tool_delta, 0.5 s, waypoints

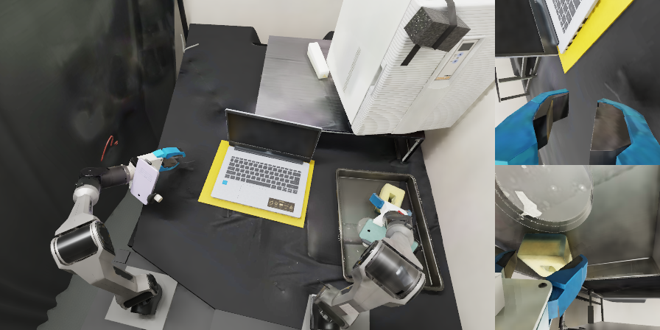R 503 938 425, 31 78 54, -87 0 49, 103. L -234 879 580, 65 54 54, -41 84 -35, 28. Camera 969, 1 85 53, 100 -1 0

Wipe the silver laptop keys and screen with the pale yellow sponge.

R500500500500500501416 L500500500500500500499
